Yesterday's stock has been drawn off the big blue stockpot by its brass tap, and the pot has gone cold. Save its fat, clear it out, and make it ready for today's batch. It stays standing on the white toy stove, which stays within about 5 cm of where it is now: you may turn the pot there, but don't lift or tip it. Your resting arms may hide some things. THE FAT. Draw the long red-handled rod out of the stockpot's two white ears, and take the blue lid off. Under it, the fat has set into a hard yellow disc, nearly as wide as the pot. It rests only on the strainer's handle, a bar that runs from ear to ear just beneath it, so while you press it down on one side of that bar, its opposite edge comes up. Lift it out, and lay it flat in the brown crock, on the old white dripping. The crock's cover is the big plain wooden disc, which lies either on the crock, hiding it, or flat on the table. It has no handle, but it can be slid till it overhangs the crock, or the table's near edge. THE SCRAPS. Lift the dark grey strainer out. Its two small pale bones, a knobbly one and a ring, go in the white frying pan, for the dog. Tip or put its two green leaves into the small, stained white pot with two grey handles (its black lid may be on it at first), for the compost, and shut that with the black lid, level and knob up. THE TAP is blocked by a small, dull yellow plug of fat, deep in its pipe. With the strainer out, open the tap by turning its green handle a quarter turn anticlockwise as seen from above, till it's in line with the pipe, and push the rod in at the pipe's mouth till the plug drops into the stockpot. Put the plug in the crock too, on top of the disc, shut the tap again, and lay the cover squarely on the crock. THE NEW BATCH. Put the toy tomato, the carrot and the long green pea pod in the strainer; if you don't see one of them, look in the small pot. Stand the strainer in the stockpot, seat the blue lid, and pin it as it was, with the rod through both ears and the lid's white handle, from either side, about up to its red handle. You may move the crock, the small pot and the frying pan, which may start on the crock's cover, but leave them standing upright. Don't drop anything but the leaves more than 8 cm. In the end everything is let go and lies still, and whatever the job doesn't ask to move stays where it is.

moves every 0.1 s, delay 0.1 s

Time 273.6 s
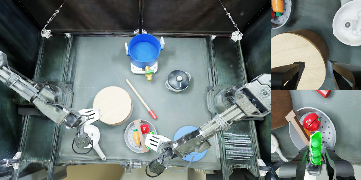C573 R516709255460590515584543465025 L455695275528596509593471524039

R503532502
R503527502
R504524503
R503513503
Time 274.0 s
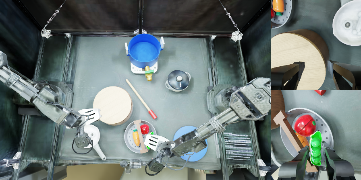C573 R516718254460590515583543465025 L455695275528596509593471524039

R503508503
R502504503500500499514
R503504503500500499509
R502504503501500499506
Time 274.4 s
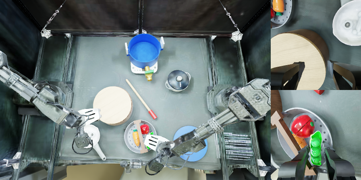C573 R516719254460590514583543465030 L455695275528596509593471524039

R503504503
R503502503
R503502503
R503491503
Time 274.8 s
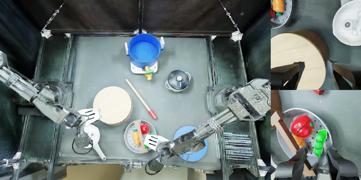C573 R516720255460590515584543465033 L455695275528596509593471524039

R503479503
R501463501
R500453499
R497455501498496496507
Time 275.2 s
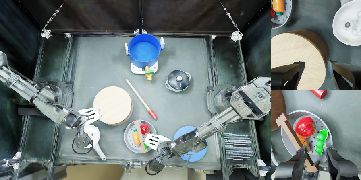C573 R517713255462591516584542466033 L455695275528596509593471524039

R494462503497492491507
R490476507496489487500
R489486509495488485500
R489495507494487485500
